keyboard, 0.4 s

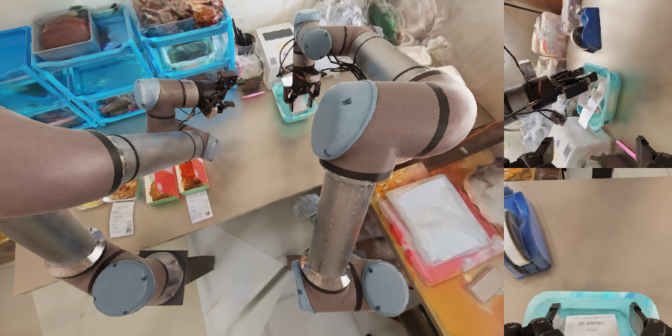R 209 697 540, 11 92 -39, -96 0 -28, 75. L -38 574 505, 74 49 46, -41 87 -26, 87. Camera 777, 1 93 37, 100 -2 0

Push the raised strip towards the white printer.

R> r48 w21 i2 j1 z3
